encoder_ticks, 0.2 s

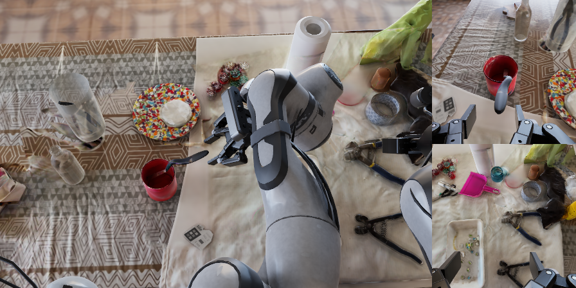R joints -4 -63 -7 -163 -2 126 -9, 346 -352 367, 45 0 -89, 1 -100 1, 88. L joints 80 -61 -106 -97 -19 90 -116, 443 35 175, -9 70 -70, 99 12 0, 54. Camera -16 44 1112, 45 -2 -89, -5 -100 0
2001,1333,1969,198,2020,3483,1941,88,2960,1358,839,942,1827,3072,728,54

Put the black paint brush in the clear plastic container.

2001,1333,1969,198,2020,3483,1941,88,2941,1357,836,872,1821,3139,748,54
